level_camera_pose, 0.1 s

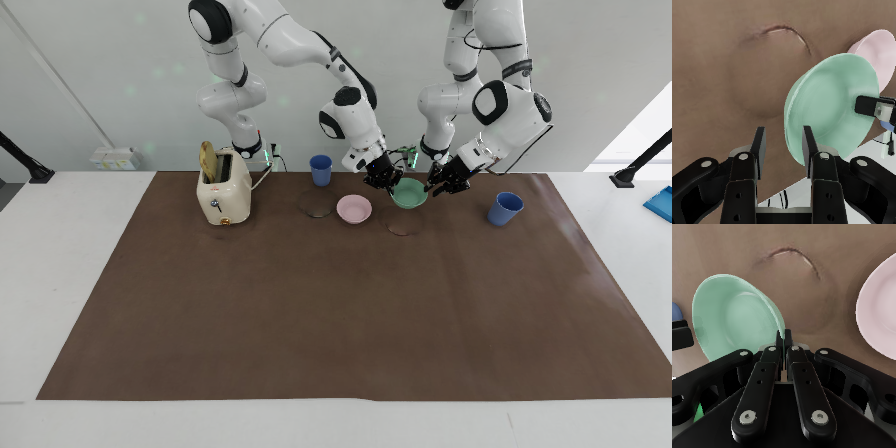R 182 673 619, 45 89 -9, -87 46 17, 4. L 303 650 601, -45 89 9, -88 -45 16, 33. Camera 790, 1 81 59, 100 -1 0
R545668405545589491413546517004 L576662400455589509412455516033

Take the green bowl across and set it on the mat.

R545668405545589491413546517000 L573668400456589509412455516033
